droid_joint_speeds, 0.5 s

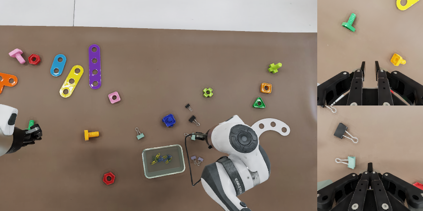R joints 14 2 10 -138 -1 140 33, 449 -204 42, 0 0 -100, -14 -99 0, 0. L joints -27 -20 21 -136 8 117 -39, 442 405 187, 0 0 -100, 52 -85 0, 22. Camera 451 16 883, 15 -3 -99, 1 -100 3

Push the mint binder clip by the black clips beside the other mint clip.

[0.02, 0.07, 0.00, 0.00, -0.01, 0.08, 0.11, 1.00, 0.00, 0.00, 0.00, 0.00, 0.00, 0.00, 0.00, 0.75]
